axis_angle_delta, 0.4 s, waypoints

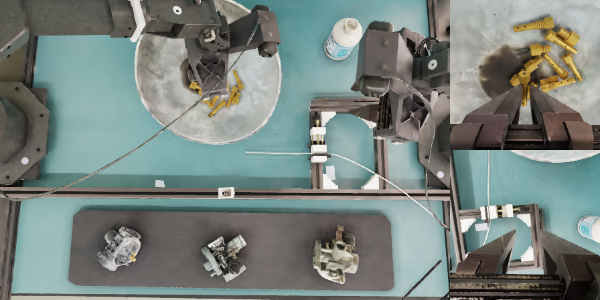R 28 -193 196, 6 43 -90, 99 -13 0, 27. L 124 50 53, -1 0 -100, -98 -18 1, 7. Camera -164 11 793, 18 1 -98, 2 -100 0

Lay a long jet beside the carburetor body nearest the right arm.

right position: 3.5 6.1 -2.8; rotation: -0.37 -0.04 -0.93 21.6; gripper: 2.5
left position: -10.1 7.1 8.4; rotation: -0.22 -0.06 -0.97 9.9; gripper: 0.0
